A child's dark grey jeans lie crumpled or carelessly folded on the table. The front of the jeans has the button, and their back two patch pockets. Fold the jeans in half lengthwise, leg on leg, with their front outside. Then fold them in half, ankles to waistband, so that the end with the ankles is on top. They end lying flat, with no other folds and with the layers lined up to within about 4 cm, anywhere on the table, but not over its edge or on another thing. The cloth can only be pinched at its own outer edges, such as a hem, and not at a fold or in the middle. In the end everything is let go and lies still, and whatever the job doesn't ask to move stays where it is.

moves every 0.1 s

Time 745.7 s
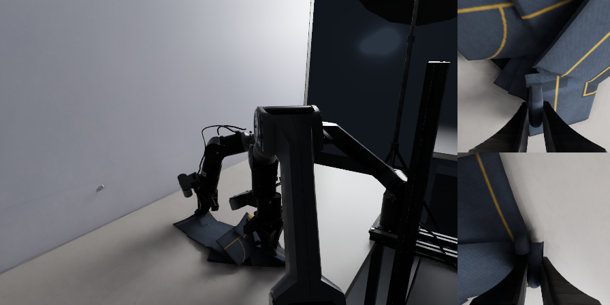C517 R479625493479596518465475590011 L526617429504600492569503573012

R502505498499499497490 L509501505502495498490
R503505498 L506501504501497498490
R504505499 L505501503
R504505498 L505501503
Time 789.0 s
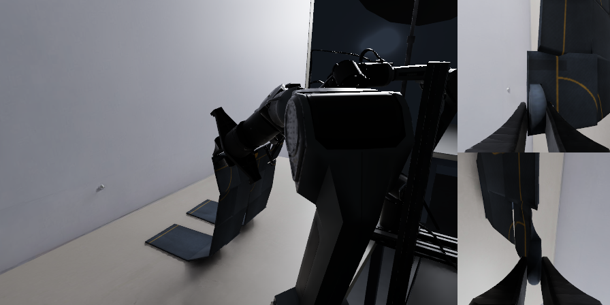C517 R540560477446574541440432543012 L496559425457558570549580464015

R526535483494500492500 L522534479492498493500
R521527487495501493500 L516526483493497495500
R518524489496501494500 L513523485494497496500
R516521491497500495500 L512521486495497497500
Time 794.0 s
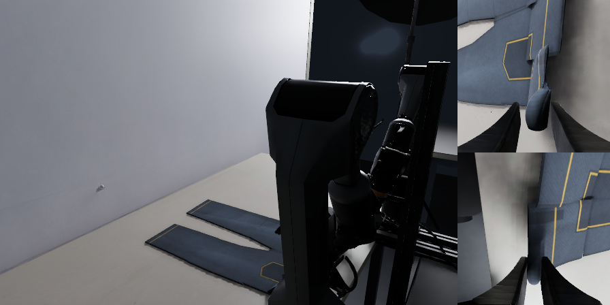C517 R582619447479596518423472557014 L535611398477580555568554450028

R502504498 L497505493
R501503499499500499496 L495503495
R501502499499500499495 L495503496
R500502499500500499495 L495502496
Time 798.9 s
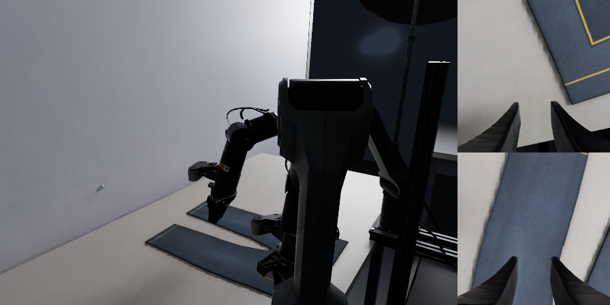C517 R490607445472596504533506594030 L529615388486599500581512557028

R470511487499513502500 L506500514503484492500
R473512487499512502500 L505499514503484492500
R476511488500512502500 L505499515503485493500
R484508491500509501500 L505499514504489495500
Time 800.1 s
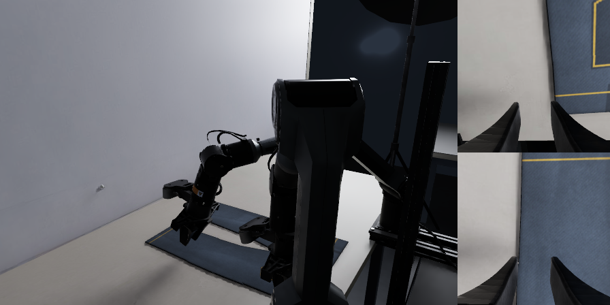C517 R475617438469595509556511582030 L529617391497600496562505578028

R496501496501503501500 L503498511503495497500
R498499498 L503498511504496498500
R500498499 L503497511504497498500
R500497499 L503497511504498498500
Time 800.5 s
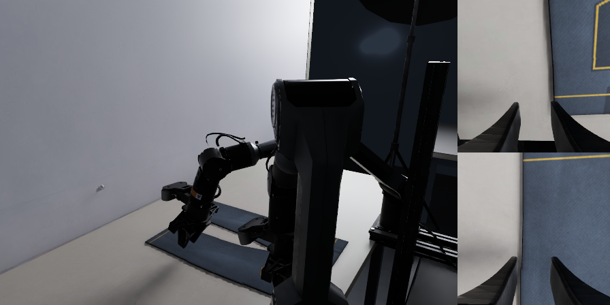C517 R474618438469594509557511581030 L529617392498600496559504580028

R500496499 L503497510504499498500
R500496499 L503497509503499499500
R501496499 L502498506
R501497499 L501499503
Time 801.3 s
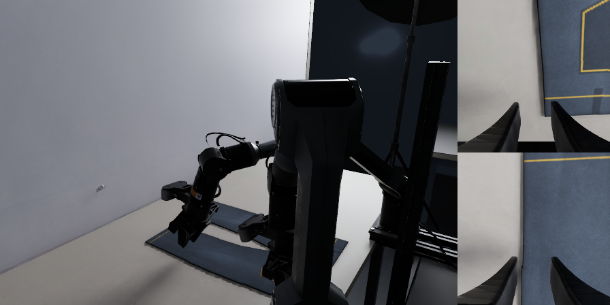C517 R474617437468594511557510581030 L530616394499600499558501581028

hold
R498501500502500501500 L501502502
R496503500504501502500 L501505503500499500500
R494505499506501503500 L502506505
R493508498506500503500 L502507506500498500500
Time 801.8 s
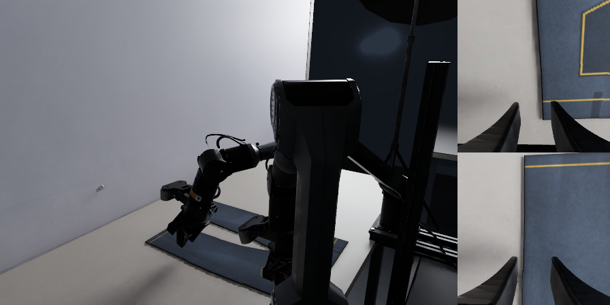C517 R473617437466593515558508581030 L530618395499600499557501582028

R493510499506500503500 L502507506
R493510499506500503500 L502507506500498500500
R492508499506500503500 L502506506
R492507499505500504500 L502506505
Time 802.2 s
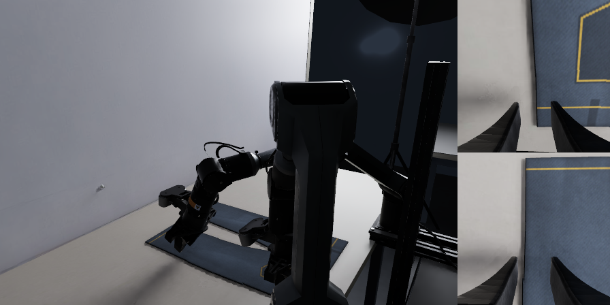C517 R471620437464591522558503582030 L530620397499600499555502583028

R492507499505500503500 L502507505501499500500
R493508499505500503500 L502507504
R493510500505500503500 L502508504500498500500
R495509500504500502500 L502506503
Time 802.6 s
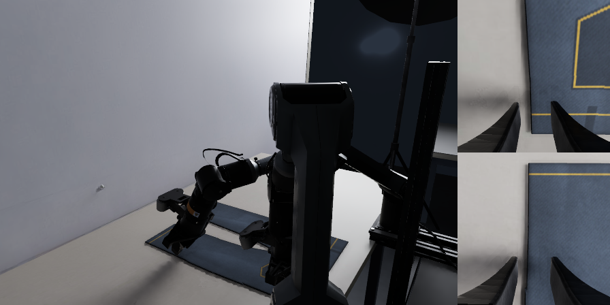C517 R469622437462589527558500582030 L531622398499600499554501584028

R494508501 L502507502
R494508501 L501507501
R495508501 L501507501
R495509501 L501508499
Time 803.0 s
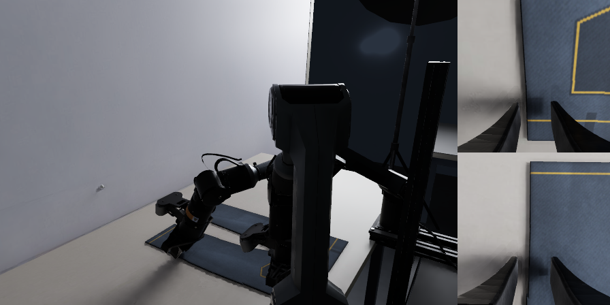C517 R469624437461588528558499582030 L531624399499600499553501585028

R494509502 L501509498
R494508502 L501509497
R494508503 L501509496
R493509505 L500510494
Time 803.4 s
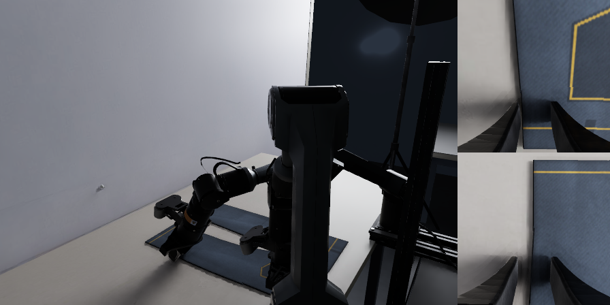C517 R467626437461588528558500582030 L531626400500600500553500585028

R494509505 L500510493
R500500500 L500500500500500500500
R500500500500500500500
hold
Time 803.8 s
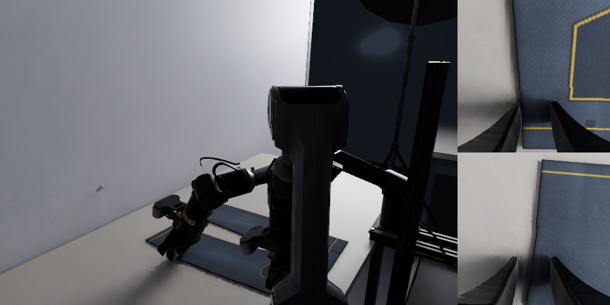C517 R466626437459587527557501582030 L531626400500600500553500585028

L500499499
L500498498
L500498498
L500498498
R500504502 L500498498
R500506503 L500498499
R500507504500500499500 L500498499
R500510505
R500512506501500498500
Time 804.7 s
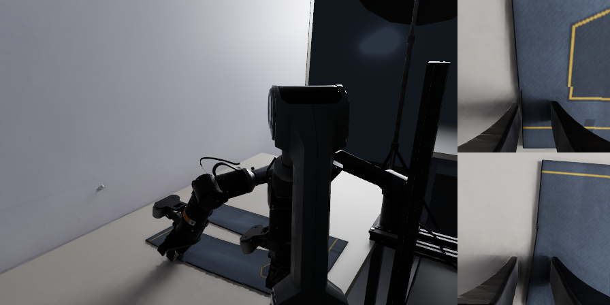C517 R466626437459587527557501582030 L531626401500600501553499585028

R500513507
R500513506
R501513506
R501513506
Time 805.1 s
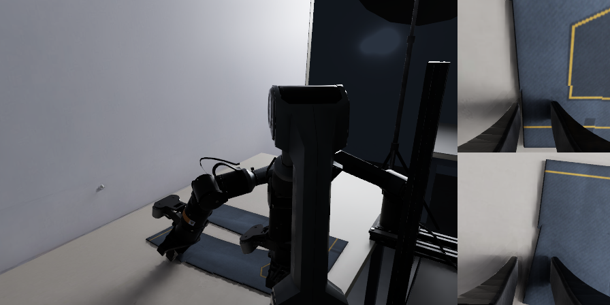C517 R466626437459587527557501582030 L531626401500600501553499585028

R501512506
R501512506
R501513506
R500500500500500500500
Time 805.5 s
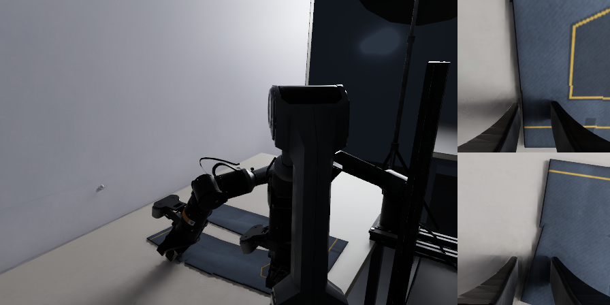C517 R466626437459587527557501582030 L531626400500600501553500585028

R500500500
R501501500
R501500500
hold
R502500502500500500491 L499500497500500500494
R504500504500500500491 L497500494500500500494
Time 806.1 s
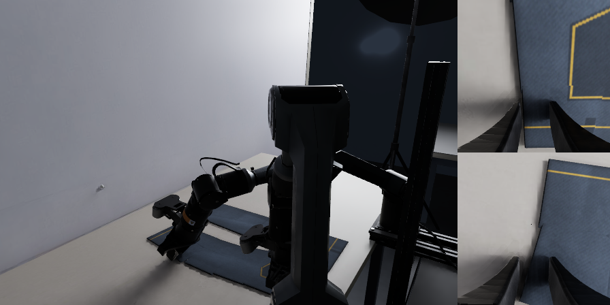C517 R466626438459587528557500582025 L531626400500600501553500585024

R503500504500500500495 L496501494
R502499502499500500477 L497501495500500500477
R502499502499501500477 L498501498500500500477
R501500502500501500489 L498501500500500500489
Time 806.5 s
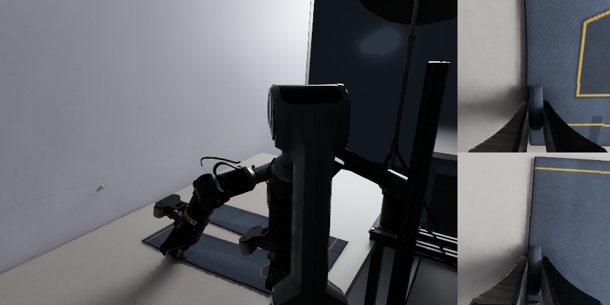C517 R466626438459587527556501583012 L531625399500600500552500585012

R501500502500501500489 L499501500500500500489
R501499502500501500489 L499501500501501500489
R501500502
hold
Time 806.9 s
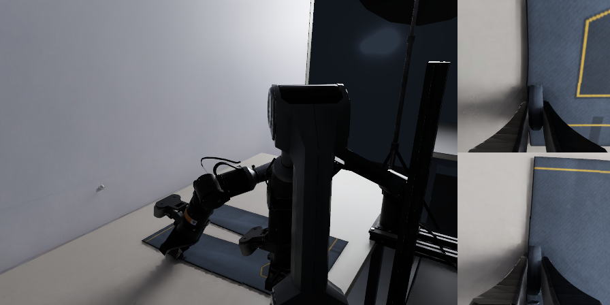C517 R466626438458587527556501583012 L531626398500600500553500585012

R501500502
hold
hold
hold
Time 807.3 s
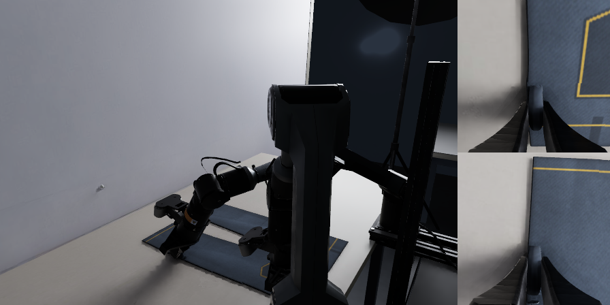C517 R466626438458587527556501583012 L531626398500600500553500585012

hold
R503479504495500502507 L502477504499500500507
R505458508489500505500 L505455508
R508441513487500507500 L510441514
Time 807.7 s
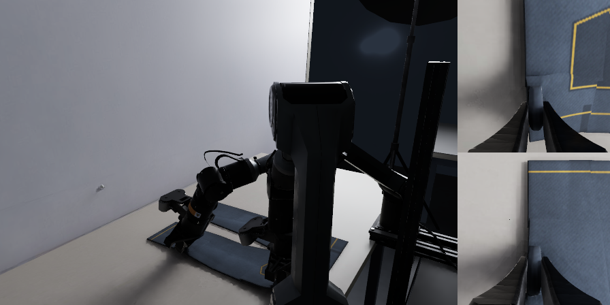C517 R470621442461589524559504581012 L531618401499600501553499585012

R506428512487499510500 L515438518
R510427515490498510500 L520442522498500499500
R514431518491497510500 L523445525499500498500
R519439524490497510500 L527451530503500496500
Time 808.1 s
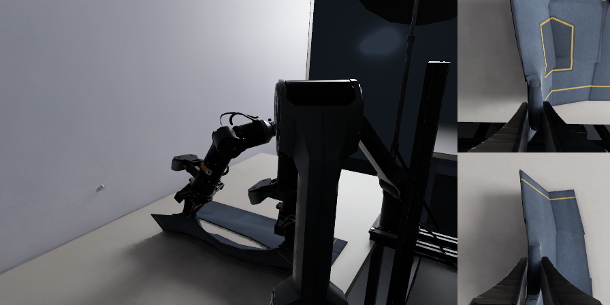C517 R475601451455588516559516579012 L537599410501600503554497584012

R522444529489497511500 L530456534507500494500
R521455530489497511500 L529468535508500493500
R518463527490498511500 L528478533507500494500
R516470525491498511500 L527484531506500494500
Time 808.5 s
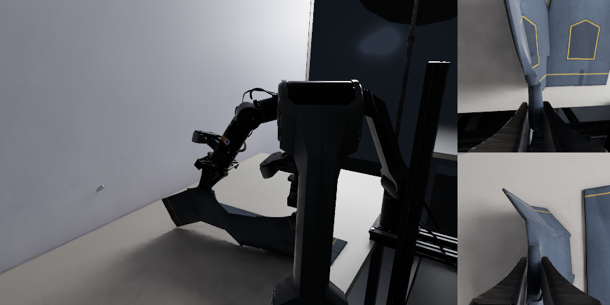C517 R485590463449586506558529576012 L545589421507599513554485583012

R508477512494497509500 L519491521504500496500
R508481514494497509500 L519495522503500497500
R511484518493497510500 L522498527503501497500
R515485525492498510500 L527499534503501497500
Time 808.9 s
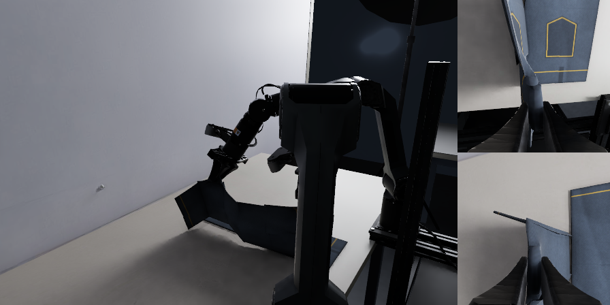C517 R491588471446584499556537574012 L551587428511598517554480582012

R516490529492499511500 L528503535503500498500
R515495529493499512500 L527508535
R512498524494499511500 L524510530
R510504522494499511500 L521515527500501500500
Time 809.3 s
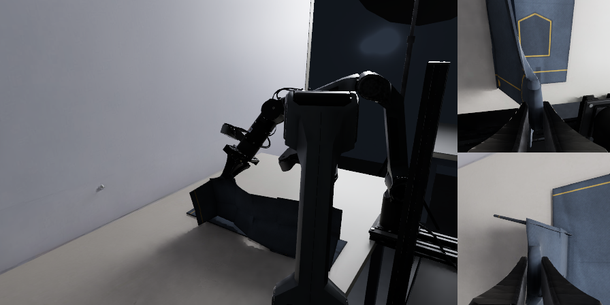C517 R499591481441580491554547570012 L559590438512598518554479582012

R509508522495499511500 L519518525
R504504516497499510500 L514514519
R503508517498500509500 L513515518
R503513518497500508500 L512516518
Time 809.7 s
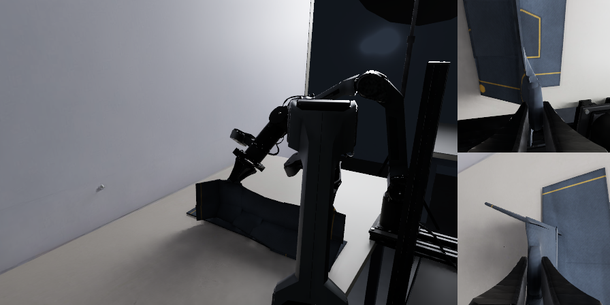C517 R504596487436575486550555566012 L563596443512598516554480581012

R502511515498500507500 L510512515
R502518516498500506500 L510514514
R503523515498500506500 L510514514
R502518512499499505500 L508511513
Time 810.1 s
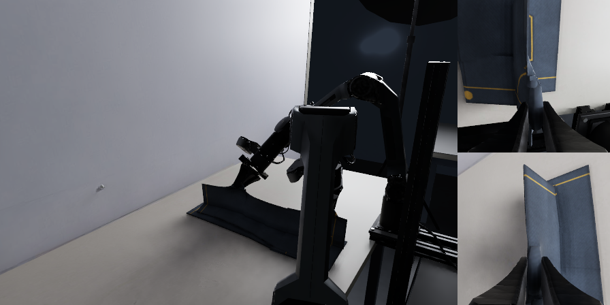C517 R507604492433572484549560564012 L565602447512598516554480582012

R503521514498500505500 L508512512
R503523515498500506500 L509512512502501500500
R502518511498499505500 L508509511
R503521512498499505500 L507510511
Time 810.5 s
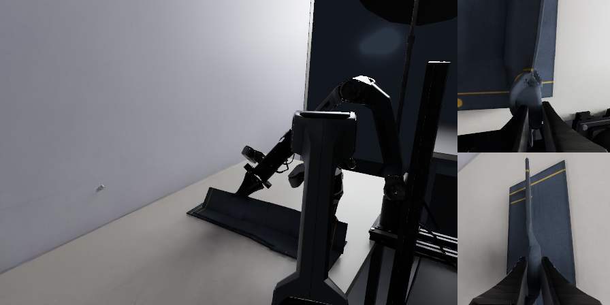C517 R510612497430570482548563561012 L566606449512598516554479581012

R504525513497499505500 L508510511
R502520510498499505500 L507508509
R498510505499499504514 L506504507501501500514
R497504500 L504502504
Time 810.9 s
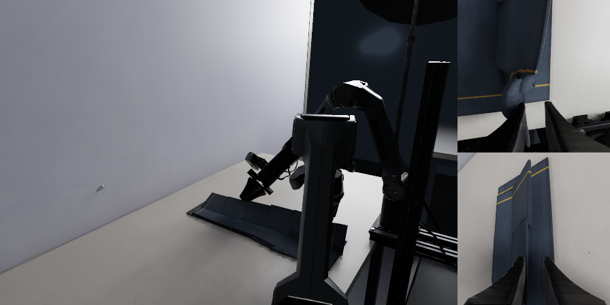C517 R512618500428566480545567559020 L567608451513598517554478581020

R497502498501499500496 L504502503501500501496
R495498499501499501494 L504502502500500500494
R495497500501499501495 L503501502500500500495
R495497499 L502501502
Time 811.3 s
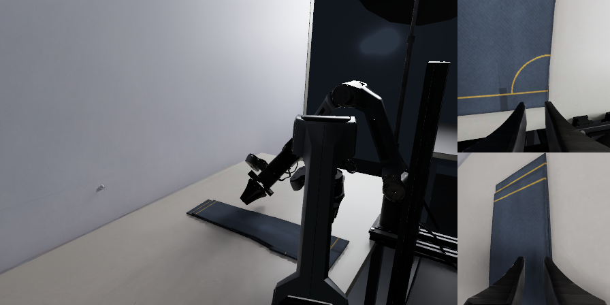C517 R512619500428567480545567559016 L568608451513598517555479581016

R495497500 L501499502
R496498500 L501499501
R497499500
hold
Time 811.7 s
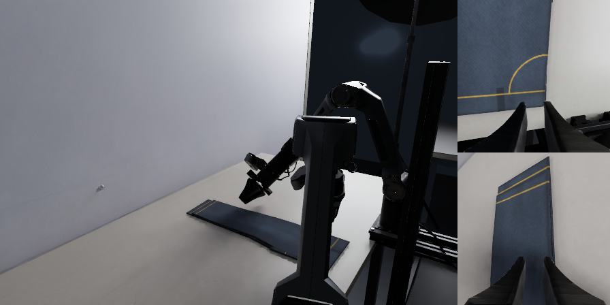C517 R511618500428566480544566560016 L569608452513598518554478581015

R500500500500500500515 L500500499500500501515
R500500501500501500515 L500500499500500501515
R500500501500501500508 L500500499500500500508
hold
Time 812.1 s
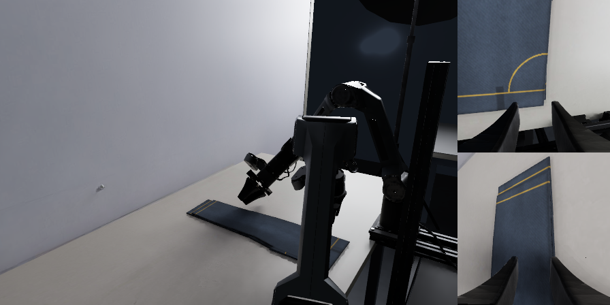C517 R511618500428566480545566560029 L569608452513598518554478581029

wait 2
R503487501501499500500 L497479498503501498500
R506473501 L495458496506500496500
R502473500504494501500 L491449491508504497500
R498479499506489502500 L488450485509507499500
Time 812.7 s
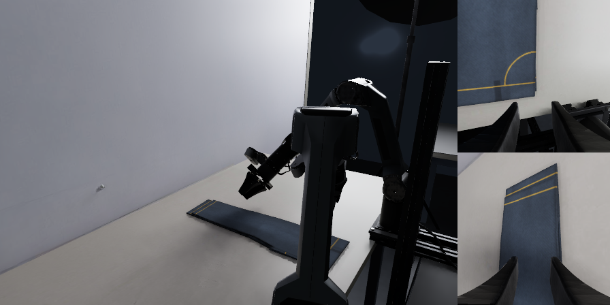C517 R511613500428567480543565563029 L568596451515595525556470577029

R494486499507487502500 L486460482507509501500
R493490497508486502500 L484467477507510503500
R492493496508486501500 L482469475508511504500
R492497495508486501500 L482472475508511504500
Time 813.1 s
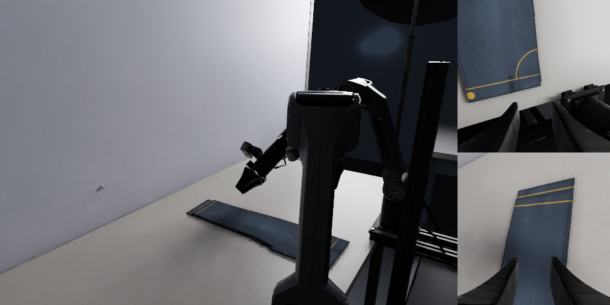C517 R509609501430567476532560574029 L563585444516594531565466568029

R490499494508485500505 L481472475510512504500
R490499493509484500505 L480472474511512505500
R491499494508485500500 L482475477510511505500
R491500494508485500500 L481477475511511506500
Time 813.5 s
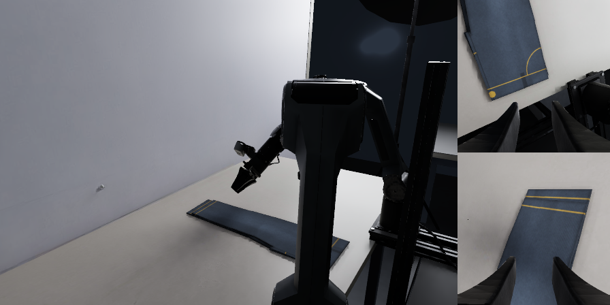C517 R505609500433569472520552583033 L557576435516591538574463556029

R491501494509484500500 L479479473512512507500
R493502495508486500500 L482482475511511506500
R493502495509485500500 L481483474511511507500
R492503495509484500500 L481485471512511508500
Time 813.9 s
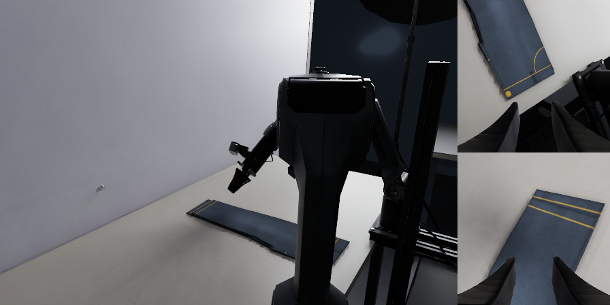C517 R501609499437571469507544589033 L552570425516587546583463542029

R494502496508486500500 L483488474510510507500
R494502497509486500500 L482490473511510508500
R493503497510485500500 L481491470512511509500
R494503498509487500500 L485493475510509508500
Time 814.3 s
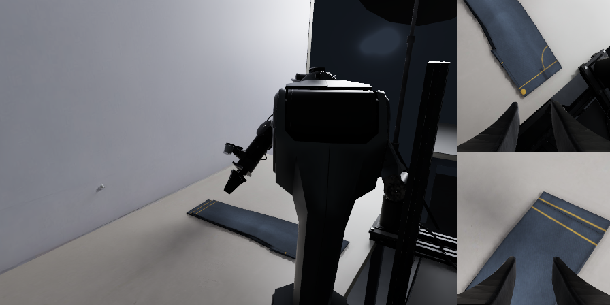C517 R498610499441574468493535593033 L546566415515583553590467527029

R494503498509486499505 L484495474511510509500
R494504498510485499505 L483497471512511510500
R496503498508488499500 L486499476510509509500
R495503499510487499500 L486501475510509510500
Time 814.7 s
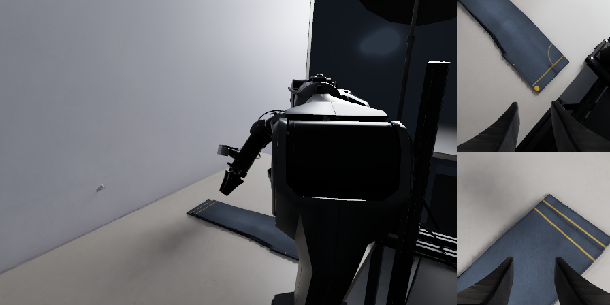C517 R496611498445577467480526594038 L541565406513579560595473514029

R494504500511486499500 L484503472512510511500
R496503500509489499500 L488503479509508509500
R496504500509488499500 L487506478510508511500
R494504501511486498500 L487509475512509512500
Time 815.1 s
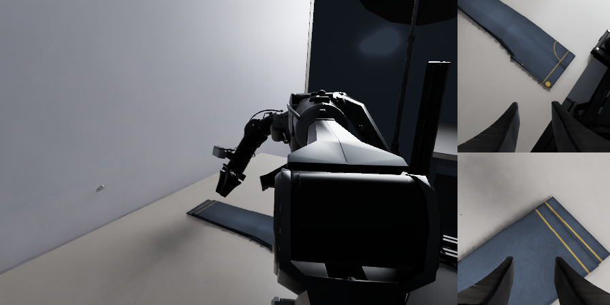C517 R493612499450581469467516593038 L537567397511573567598483503029

R492504503513484498500 L485515470513511515500
R493504504514484498500 L485517472513511516500
R497504502510488498500 L489511482510508512500
R496504503510489498506 L494505493506504507500
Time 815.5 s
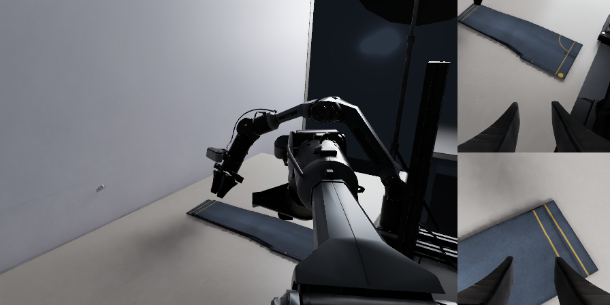C517 R491613500455585472453504588039 L533572388509566574599498490029

R495504504512487498506 L498500500504501503500
R493504506514486498500 L500499502
R493503508515485498500 L500499502
R493503508515485497500 L500499502
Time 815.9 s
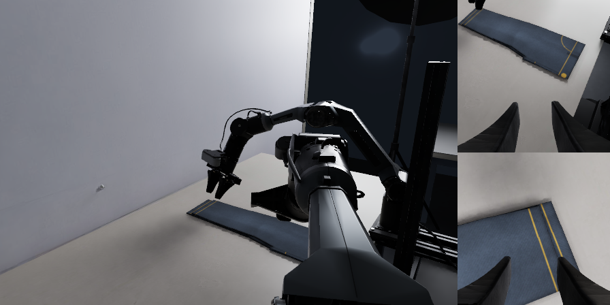C517 R488614502459589478441493580043 L532572388507565575599500490029

R493503509516486497500 L500499502
R493502509515487497500
R494502508513489497500
R496501507511491498500
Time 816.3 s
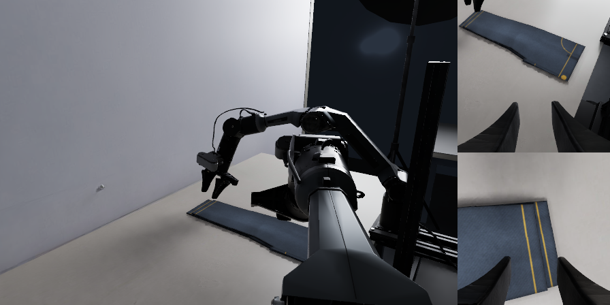C517 R485615504464592486429483569043 L532571388508564576599500490029

R497500507510492498500
R496500508510492498505
R495500509511492498505
R498500507508495498500
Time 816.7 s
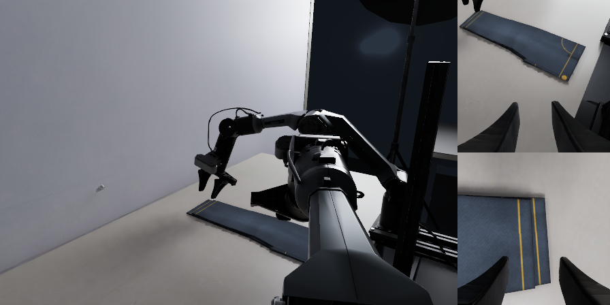C517 R483615506466594492423477560047 L532571388507564576599501490029

R500500504505497498500
R501500502
R502499502
R502499502
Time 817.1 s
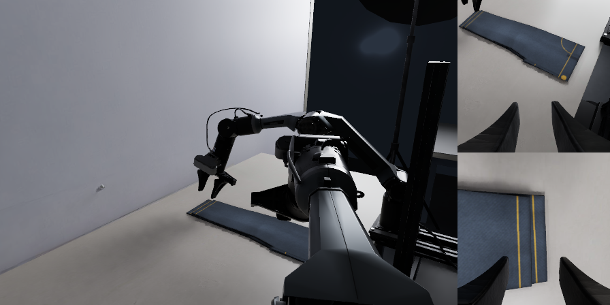C517 R483615506467594494422477558047 L532571388508564576599500490029

R502499502
hold
hold
hold
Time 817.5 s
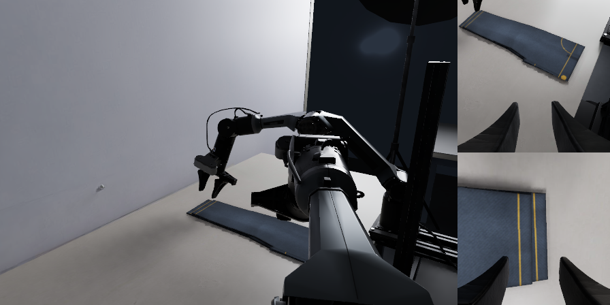C517 R483615507468595495422477558047 L532571388508564576599500490029

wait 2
R497502499499500501505
R495504499498499501505
R494506499497499501500
R494509497496498500500
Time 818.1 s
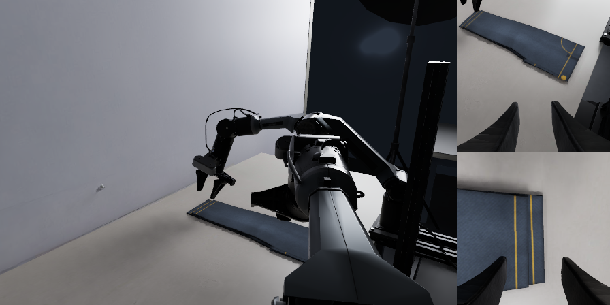C517 R482616507467594494421476557051 L532571388508564576599500490029

R495509497495498500500
R495509498495498500500
R495509499496499501500
R496509500496500501500
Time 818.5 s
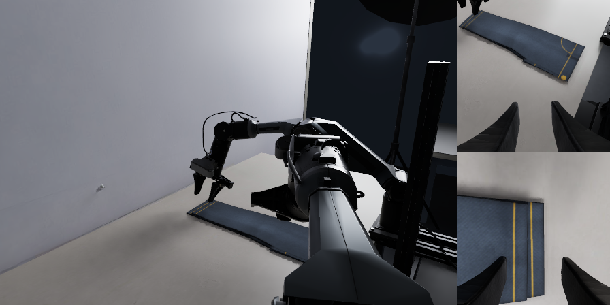C517 R480619505467594490420478556051 L532571388508564576599500490029

R496509500497500501500
R497507501
R497507501
R497508501
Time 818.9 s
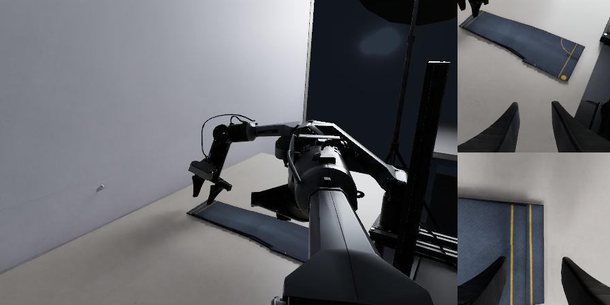C517 R479621505467594488420479556051 L532571388508564576599500490029

R498507500
R498508500
R497508499
R497507499
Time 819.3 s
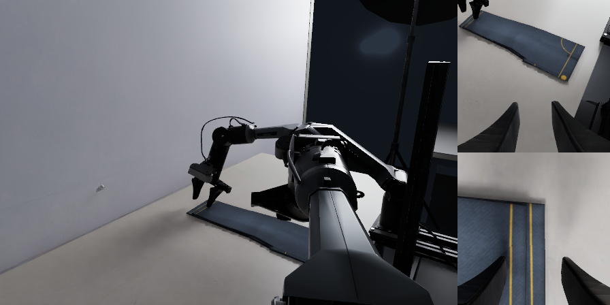C517 R479623505468594488420479556051 L532571388508564576599500490029

R496507499
R495507499
R495507498
R496507498
